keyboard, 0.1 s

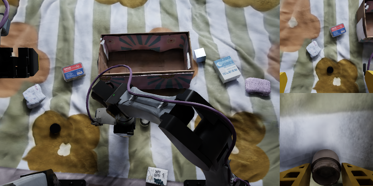R -36 839 222, -1 100 -2, 5 2 100, 33. L -295 514 287, 0 88 48, 100 0 0, 93. Camera 865, 1 93 38, 100 -1 0

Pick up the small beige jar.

R> r8 x7 L> d5 r1 s2 i2 e1
